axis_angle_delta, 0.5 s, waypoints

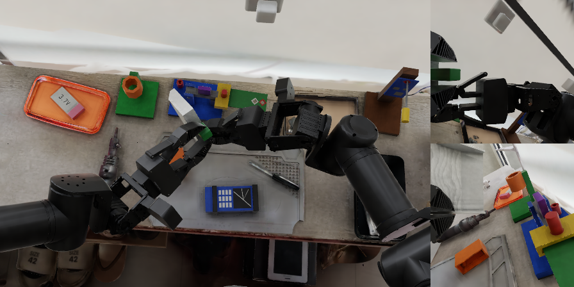R 448 82 147, 3 88 -47, -46 -41 -79, 3. L 424 85 220, 73 -68 -7, -46 -41 -79, 31. Camera 155 48 1155, 26 1 -97, 4 -100 0

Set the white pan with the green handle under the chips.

right rotation: 0.87 -0.40 0.28 0.1; gripper: 0.0
left position: -2.0 2.2 0.0; rotation: -0.53 0.53 0.67 0.8; gripper: 3.4
